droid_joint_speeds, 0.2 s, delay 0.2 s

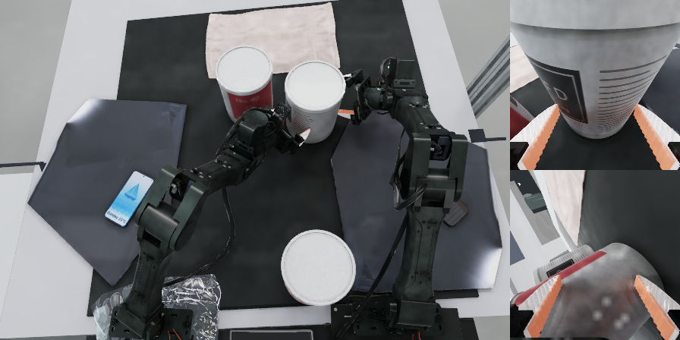R joints -5 144 111 -20 -55 62, 583 -212 86, 42 78 -47, -52 -22 -83, 90. L joints -29 135 84 29 15 6, 505 -83 97, 62 -69 -37, -75 -66 -1, 90. Camera 17 -33 957, 38 7 -92, -2 -100 -8

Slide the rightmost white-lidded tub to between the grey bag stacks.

[0.26, -0.38, -0.76, 0.62, 0.07, 0.26, 0.00, 0.09, -0.37, -0.69, 0.34, 0.06, 0.04, 0.00]
